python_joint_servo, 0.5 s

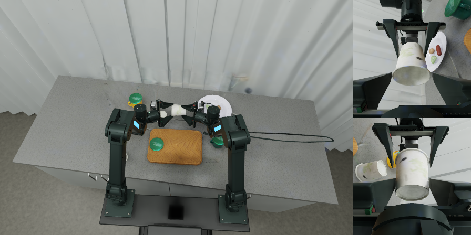R joints 13 126 59 54 -51 95, 453 -10 197, 42 89 -16, 35 1 94, 57. L joints -8 127 56 60 54 -96, 456 47 194, 45 -88 -15, -34 -1 -94, 79. Camera -150 -9 1169, 50 3 -87, 5 -100 0
right.servo_j([0.222, 2.194, 1.023, 0.946, -0.883, 1.655])
right.gripper.move(0.057)
left.servo_j([-0.143, 2.217, 0.977, 1.040, 0.940, -1.673])
left.gripper.move(0.079)

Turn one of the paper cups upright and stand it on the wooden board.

right.gripper.move(0.056)
left.servo_j([-0.145, 2.219, 0.984, 1.036, 0.936, -1.675])
left.gripper.move(0.069)
